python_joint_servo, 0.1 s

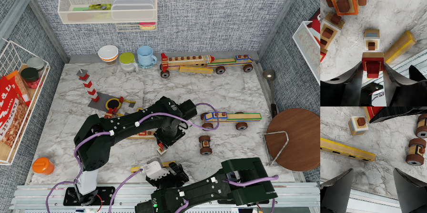R joints 100 106 66 -66 61 74, 83 -27 79, 89 2 -46, 28 -82 50, 69. L joints -59 114 94 -69 -1 -7, 183 6 88, 3 -2 -100, -78 -63 -1, 31. Camera -117 3 859, 54 1 -84, -1 -100 -2
right.servo_j([1.754, 1.849, 1.152, -1.148, 1.066, 1.284])
right.gripper.move(0.069)
left.servo_j([-1.030, 1.985, 1.645, -1.203, -0.016, -0.130])
left.gripper.move(0.031)

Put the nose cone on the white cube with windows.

right.gripper.move(0.070)
left.servo_j([-1.052, 1.980, 1.685, -1.279, -0.004, -0.160])
left.gripper.move(0.000)
